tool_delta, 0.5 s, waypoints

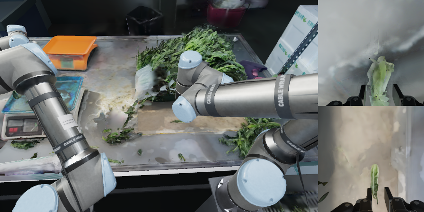R 109 654 494, 0 100 0, 3 0 -100, 22. L -756 708 738, -15 93 -35, 91 0 -41, 42. Camera 725, 1 77 64, 100 -1 0

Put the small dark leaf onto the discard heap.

R508497539500500503501 L500500496500500500491
